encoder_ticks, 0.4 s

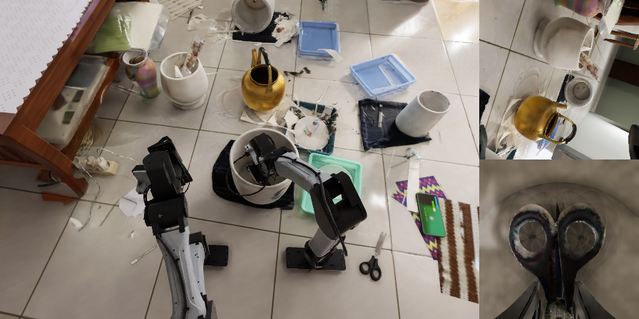R joints 32 96 61 -36 -1 -1, 302 -7 65, 26 18 -95, 55 -83 -1, 25. L joints 17 39 59 -47 4 -99, 234 258 321, 87 19 -46, 40 28 87, 97. Camera -129 41 971, 47 3 -88, 3 -100 -2
2417,3142,2737,1637,2039,2036,25,2238,2492,2714,1518,2089,922,97

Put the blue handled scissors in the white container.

2419,3166,2718,1674,2042,2043,0,2238,2492,2714,1518,2089,922,98
